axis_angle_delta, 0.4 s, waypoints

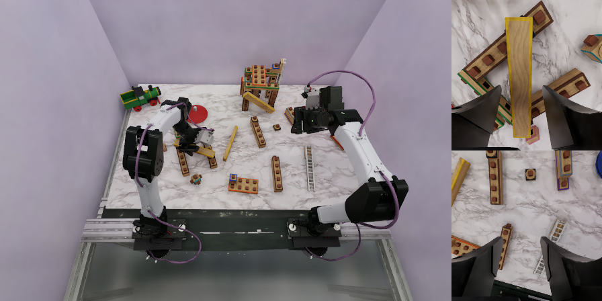R 345 -250 210, 59 21 -78, 24 -97 -8, 61. L 335 179 69, -16 -47 -87, -94 34 -1, 63. Camera -161 69 939, 48 -3 -87, -1 -100 2

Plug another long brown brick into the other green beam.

right position: 0.0 0.0 0.0; rotation: 0.71 0.51 0.48 0.1; gripper: 6.0
left position: 0.2 0.0 0.1; rotation: -0.20 0.95 0.23 0.2; gripper: 6.5
